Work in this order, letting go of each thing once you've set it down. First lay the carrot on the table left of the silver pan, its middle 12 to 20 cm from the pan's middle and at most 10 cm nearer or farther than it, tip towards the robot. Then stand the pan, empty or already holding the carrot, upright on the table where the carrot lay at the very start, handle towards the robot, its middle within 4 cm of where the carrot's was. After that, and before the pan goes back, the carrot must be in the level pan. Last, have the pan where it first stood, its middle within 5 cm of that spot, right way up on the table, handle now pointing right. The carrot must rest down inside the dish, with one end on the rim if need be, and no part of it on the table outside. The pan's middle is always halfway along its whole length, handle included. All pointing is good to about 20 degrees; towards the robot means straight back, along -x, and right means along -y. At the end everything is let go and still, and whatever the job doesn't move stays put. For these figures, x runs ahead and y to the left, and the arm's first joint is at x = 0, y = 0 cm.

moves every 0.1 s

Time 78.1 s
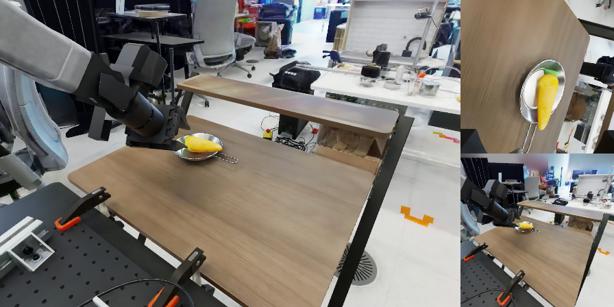C533 R474570379512570570512429569039

R500500502
R501500502
R501500502
R501500502
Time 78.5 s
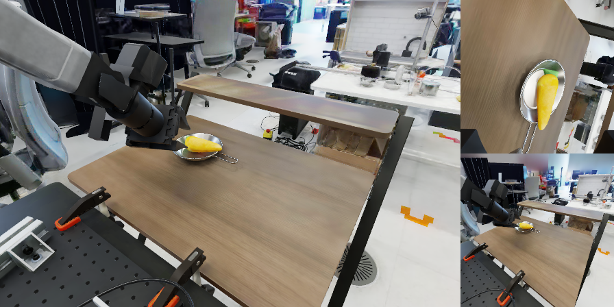C533 R474570379512570570512429569039

done
